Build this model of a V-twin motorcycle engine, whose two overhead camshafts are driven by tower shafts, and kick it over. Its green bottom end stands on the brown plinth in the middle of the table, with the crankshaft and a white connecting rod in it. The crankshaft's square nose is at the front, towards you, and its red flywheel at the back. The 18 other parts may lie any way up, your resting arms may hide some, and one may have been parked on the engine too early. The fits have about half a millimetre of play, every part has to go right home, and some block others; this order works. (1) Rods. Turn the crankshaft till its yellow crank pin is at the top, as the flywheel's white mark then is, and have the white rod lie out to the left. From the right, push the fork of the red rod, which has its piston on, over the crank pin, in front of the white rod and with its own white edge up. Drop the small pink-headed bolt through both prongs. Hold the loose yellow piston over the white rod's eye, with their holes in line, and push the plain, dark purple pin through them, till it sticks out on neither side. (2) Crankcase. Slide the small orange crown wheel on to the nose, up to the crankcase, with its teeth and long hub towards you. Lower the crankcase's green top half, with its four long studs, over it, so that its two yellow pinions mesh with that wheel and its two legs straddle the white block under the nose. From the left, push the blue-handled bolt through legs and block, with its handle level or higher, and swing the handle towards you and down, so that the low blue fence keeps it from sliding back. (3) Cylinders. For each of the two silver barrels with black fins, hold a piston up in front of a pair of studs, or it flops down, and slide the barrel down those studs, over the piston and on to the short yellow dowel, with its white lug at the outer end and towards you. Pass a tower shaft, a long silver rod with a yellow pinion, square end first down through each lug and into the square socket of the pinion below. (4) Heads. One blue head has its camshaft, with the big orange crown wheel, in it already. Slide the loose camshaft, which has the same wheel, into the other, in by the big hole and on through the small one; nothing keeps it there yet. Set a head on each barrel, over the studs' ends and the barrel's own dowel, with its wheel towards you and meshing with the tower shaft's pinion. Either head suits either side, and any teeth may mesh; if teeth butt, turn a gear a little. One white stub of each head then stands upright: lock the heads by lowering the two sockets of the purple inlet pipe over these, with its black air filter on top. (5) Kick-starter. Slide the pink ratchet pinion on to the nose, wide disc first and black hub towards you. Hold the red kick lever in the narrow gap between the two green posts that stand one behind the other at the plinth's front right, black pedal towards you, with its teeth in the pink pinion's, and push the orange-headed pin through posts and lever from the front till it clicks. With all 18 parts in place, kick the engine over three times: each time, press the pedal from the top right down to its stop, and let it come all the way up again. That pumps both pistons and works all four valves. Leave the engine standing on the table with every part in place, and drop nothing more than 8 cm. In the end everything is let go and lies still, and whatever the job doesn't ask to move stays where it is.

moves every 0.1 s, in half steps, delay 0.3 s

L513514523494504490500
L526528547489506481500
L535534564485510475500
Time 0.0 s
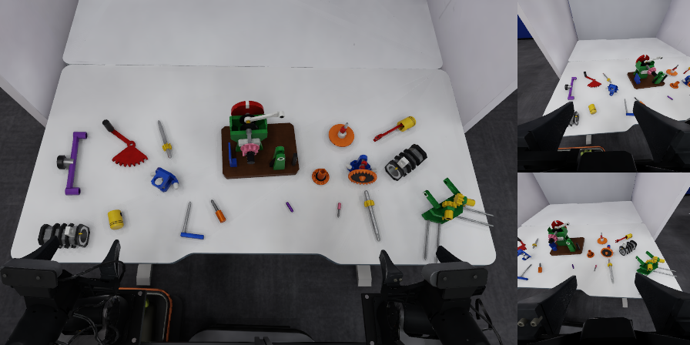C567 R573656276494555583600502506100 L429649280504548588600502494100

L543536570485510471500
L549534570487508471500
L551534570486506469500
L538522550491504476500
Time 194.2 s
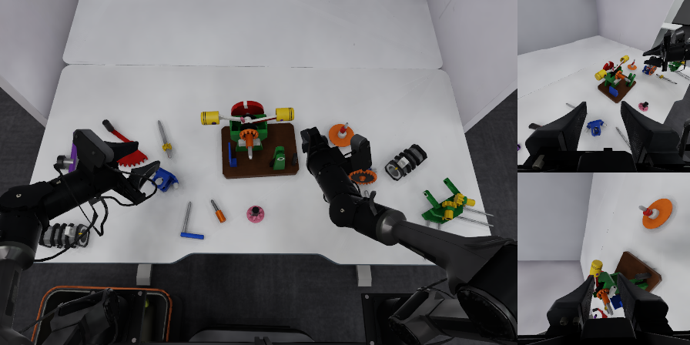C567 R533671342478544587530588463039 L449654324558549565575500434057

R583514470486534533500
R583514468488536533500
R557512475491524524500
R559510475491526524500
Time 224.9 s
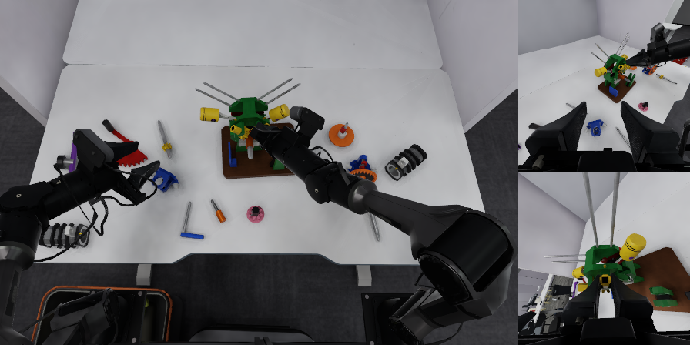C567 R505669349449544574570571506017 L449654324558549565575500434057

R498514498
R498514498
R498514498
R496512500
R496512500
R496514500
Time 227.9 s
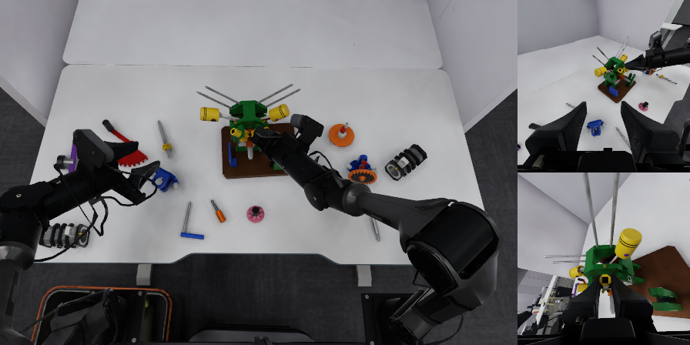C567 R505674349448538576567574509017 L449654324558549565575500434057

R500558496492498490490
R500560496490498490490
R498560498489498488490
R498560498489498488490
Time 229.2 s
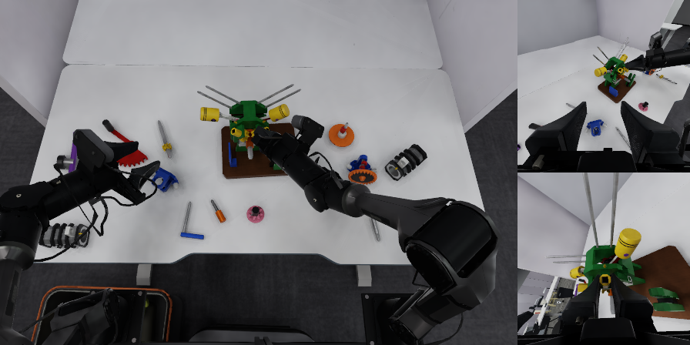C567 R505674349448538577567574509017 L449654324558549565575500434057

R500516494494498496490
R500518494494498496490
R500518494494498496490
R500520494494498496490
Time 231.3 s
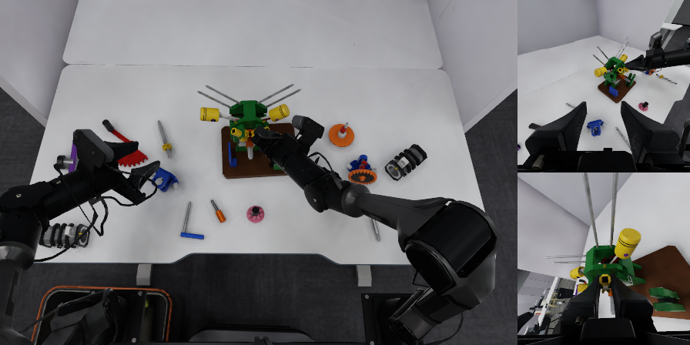C567 R505674349448537577566575509017 L449654324558549565575500434057

R500506498496500494490
R500506496492498490490
R500508496494498490490
R500510496494498492490
R500512496496500496490
R500514496
R500516496
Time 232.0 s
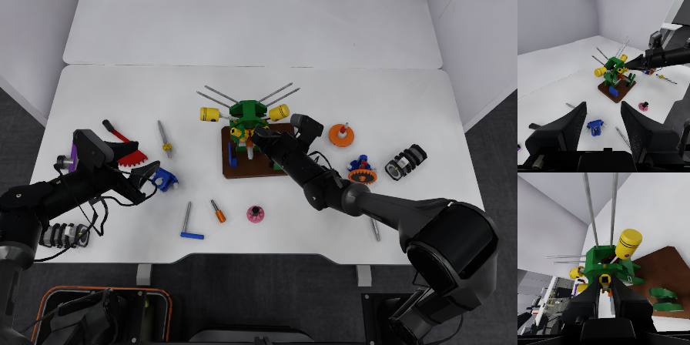C567 R505673350449539577567573508017 L449654324558549565575500434057

R502518496
R502520496
R500522496
R502526496
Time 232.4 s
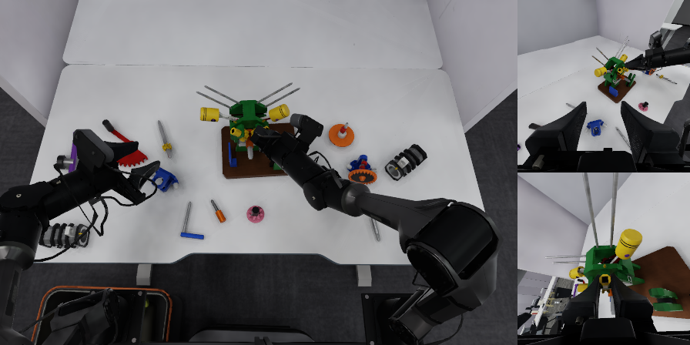C567 R505673349449539577568573508017 L449654324558549565575500434057

R502532496
R502534496494500496490
R502536496494498496490
R502538498494498496490
R502540498494498496490
R502542498494498494490
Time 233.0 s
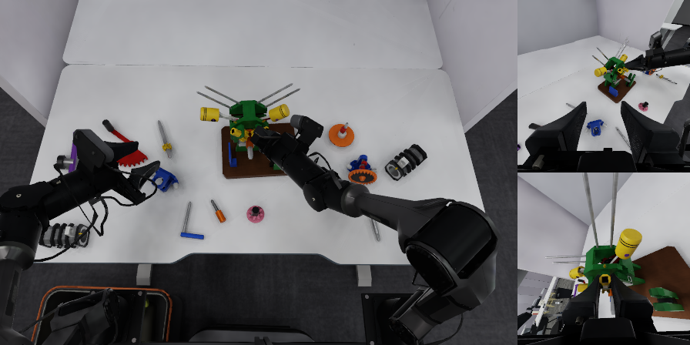C567 R505673349449538577567574509017 L449654324558549565575500434057

R500544498494498494490
R500546498492498492490
R500548498492498492490
R500550498492498492490
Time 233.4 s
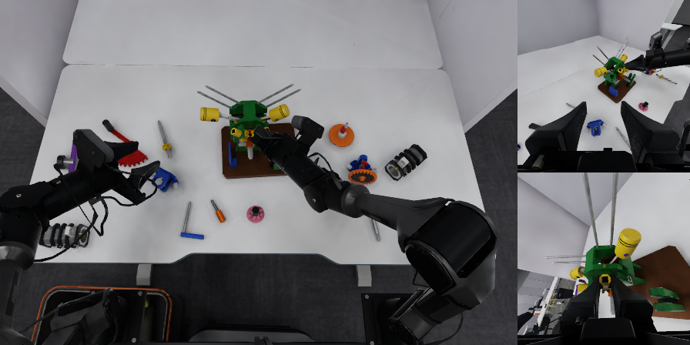C567 R505674349448536577566575509017 L449654324558549565575500434057

R500552498492498492490
R500554498492498492490
R500500500500500500490
hold
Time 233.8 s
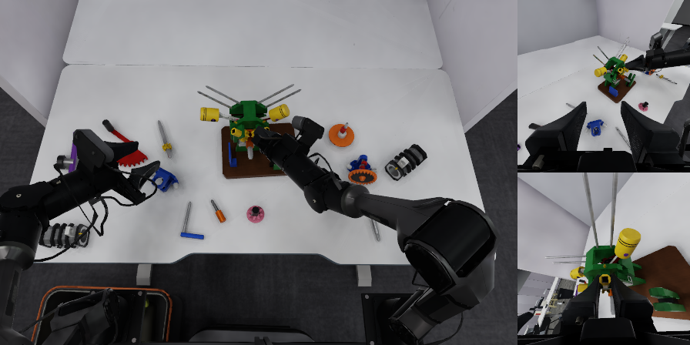C567 R505674349448536578565575509017 L449654324558549565575500434057

R500506500
R500506500
R500504500
R498500498
R498496500
R498494500
R496490500496498494490
R494488502494498490490
R494486502491498488490
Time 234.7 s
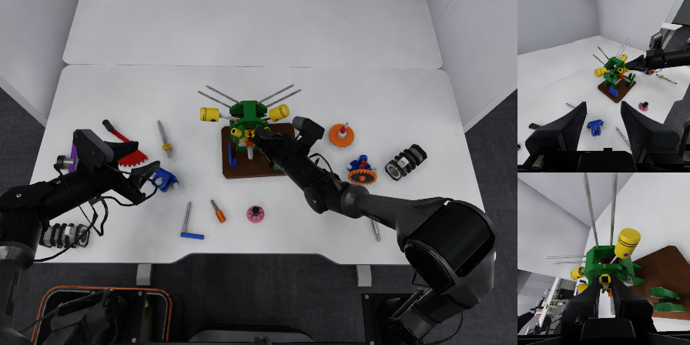C567 R505674349448536578565575509017 L449654324558549565575500434057

R494486502492498490490
R496488500494498494490
R496486498
R496486498
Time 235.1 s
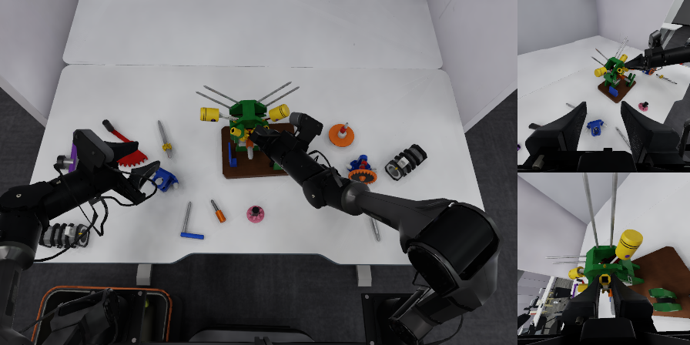C567 R505673350450542576570572506017 L449654324558549565575500434057

R496486498
R496486498
R496488498
R496490500
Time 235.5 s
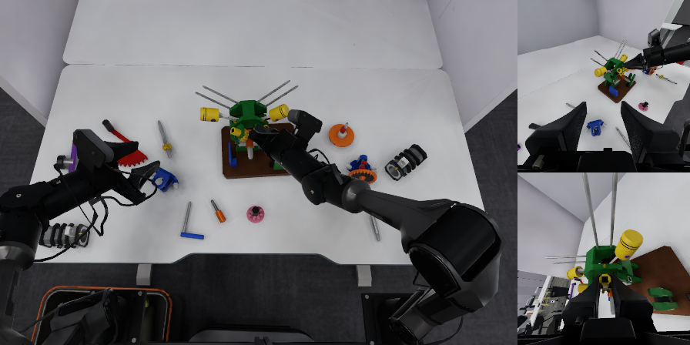C567 R505673350451544575571571505017 L449654324558549565575500434057

R498492502
R498496500
hold
hold
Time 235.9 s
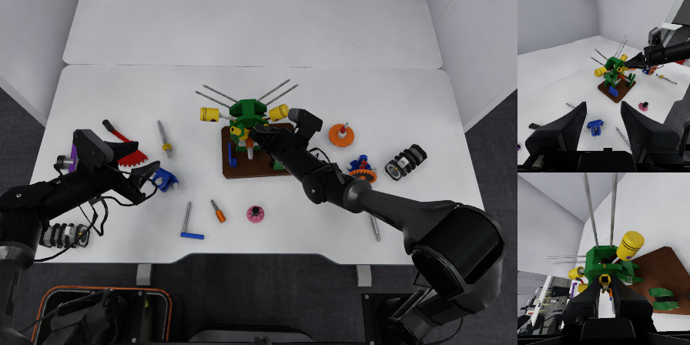C567 R505672350450544575570571505017 L449654324558549565575500434057

hold
R498504500
R498506500502500502490
R496506500
R496508498
R496510498
R498512500
R500512500
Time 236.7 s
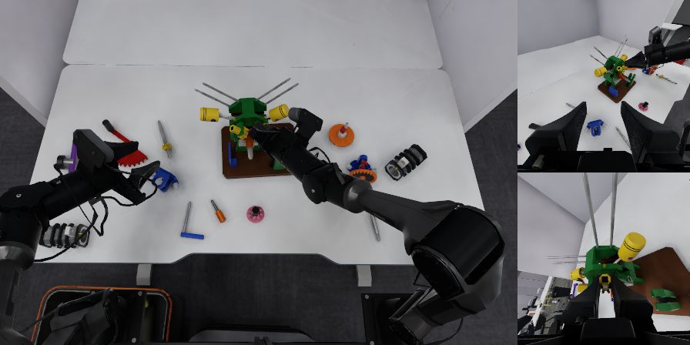C567 R504671350450543575569572505017 L449654324558549565575500434057

R500512500
R500514500
R500512500
R500512500
R502508500
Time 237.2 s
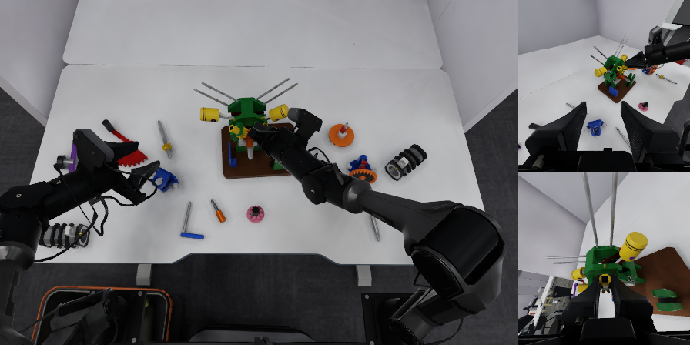C567 R504671350450542575569572506017 L449654324558549565575500434057

R502504500
hold
hold
hold
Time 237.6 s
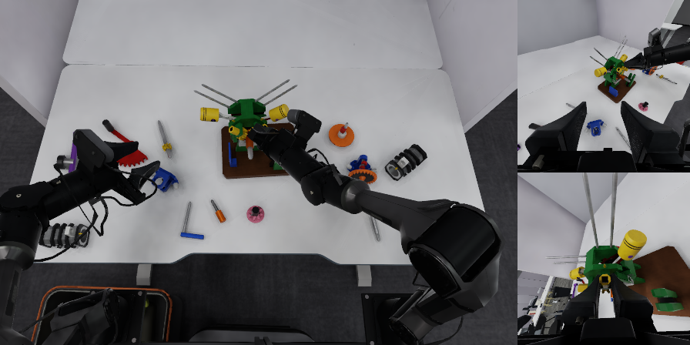C567 R504672350450542576569572506017 L449654324558549565575500434057

R500502498500502500490
R502504500
R504504502
hold
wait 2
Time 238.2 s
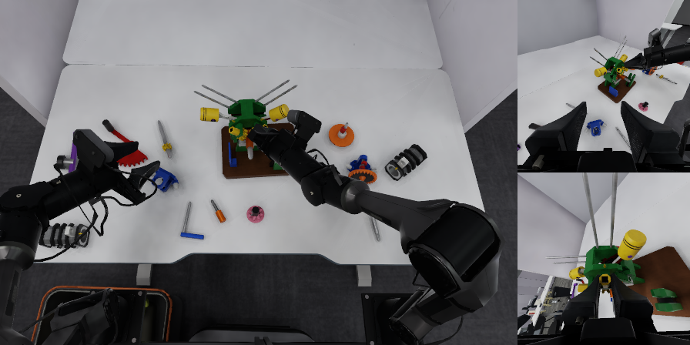C567 R504673350450542576569572506017 L449654324558549565575500434057

hold
hold
R502500502
hold
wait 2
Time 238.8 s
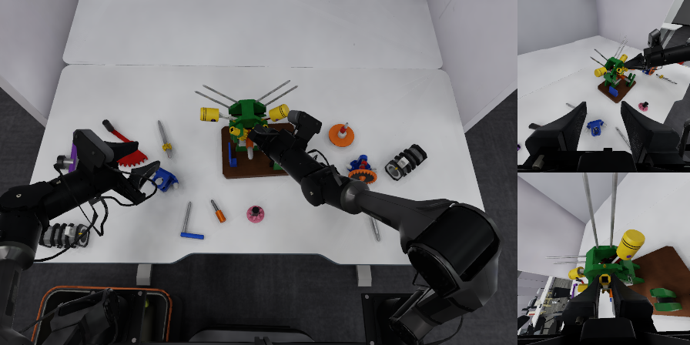C567 R504673350450542576569572506017 L449654324558549565575500434057

hold
R502500500
R502502500
hold
R502504500
R502506500
R504508498
R502508498
R502506500
R500506500
R500506500
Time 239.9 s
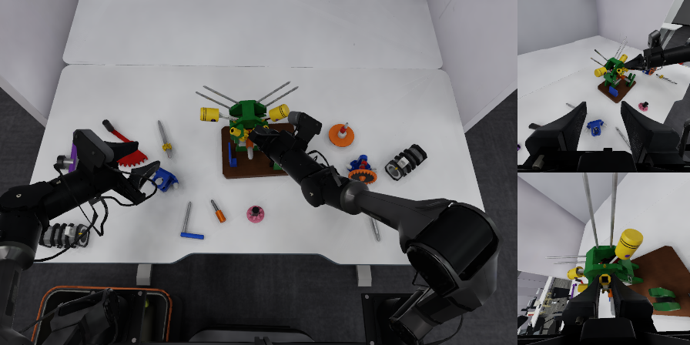C567 R505674350451542576570572506017 L449654324558549565575500434057

R500510500
R500512500
R500514498
R500514498
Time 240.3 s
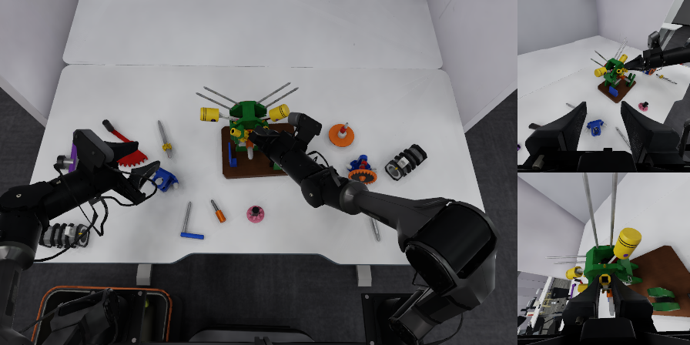C567 R505675350451542576570571506017 L449654324558549565575500434057

R500514498
R500514500
R502516500
R502516500
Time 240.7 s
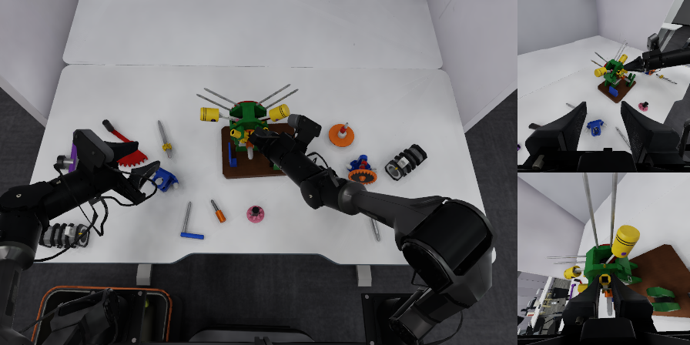C567 R505676350450541576569572506017 L449654324558549565575500434057

R502516500
R502516500
R502516500
R502510500
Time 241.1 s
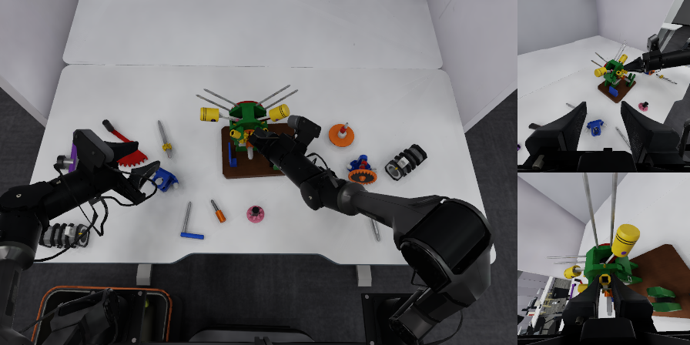C567 R505676350450541577569572506017 L449654324558549565575500434057

R502506500
R502506500
R502506500
R502504500
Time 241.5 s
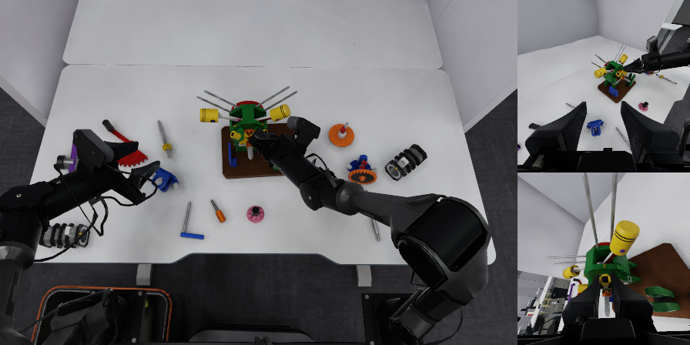C567 R504678350450541576569572506017 L449654324558549565575500434057

R502504500
R502504500
R502504500
hold
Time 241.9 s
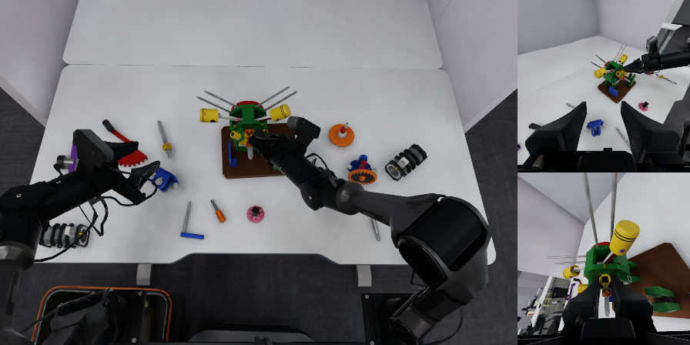C567 R505678350450541576569572506017 L449654324558549565575500434057

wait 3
R502502500500500500523
R502502500500500500523
R500502498500500500517
R496508492
R496510490
R498510492
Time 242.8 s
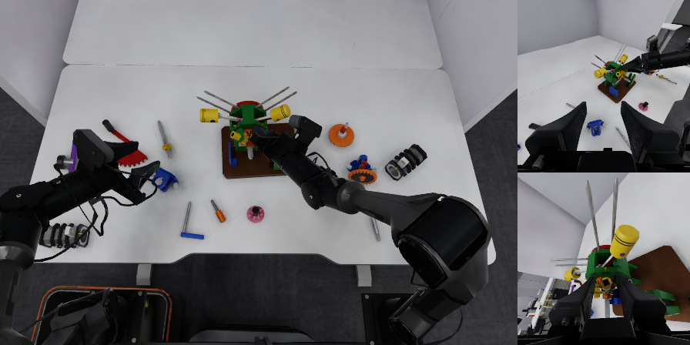C567 R505677351450540577568573507038 L449654324558549565575500434057

R498510494
R498508494
R498508494
R498506496
hold
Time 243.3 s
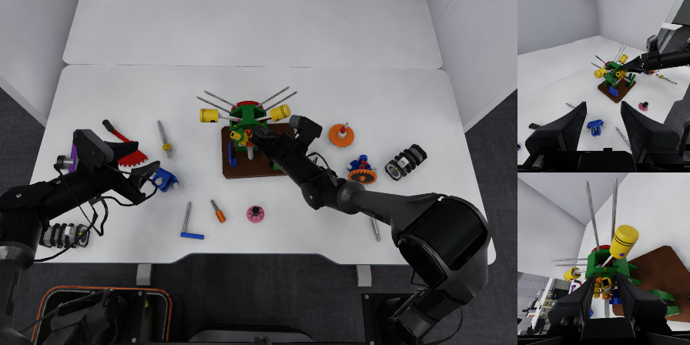C567 R505677351450540577569572507038 L449654324558549565575500434057

hold
hold
hold
hold
